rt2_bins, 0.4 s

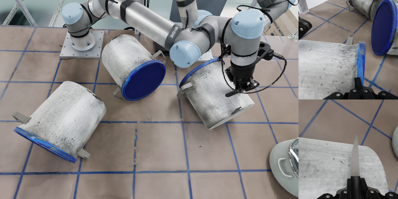R 506 418 255, 8 41 -91, 85 44 28, 17. L 336 378 261, 39 -66 -65, -84 -55 5, 0. Camera 867 4 795, -49 6 -87, 2 100 6

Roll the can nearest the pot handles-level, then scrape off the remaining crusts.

0 127 130 128 127 128 128 255 127 130 128 128 128 128 254
